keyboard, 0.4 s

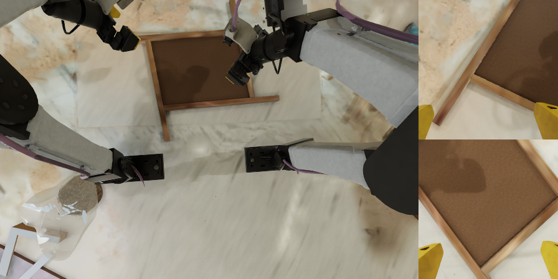R 107 503 252, -39 90 22, 49 0 87, 93. L -223 505 343, 44 85 30, 61 -4 -79, 93. Camera 673, 4 100 3, 100 -4 0

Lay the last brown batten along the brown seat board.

R> d1 r1 L> a9 r3 s7 q2
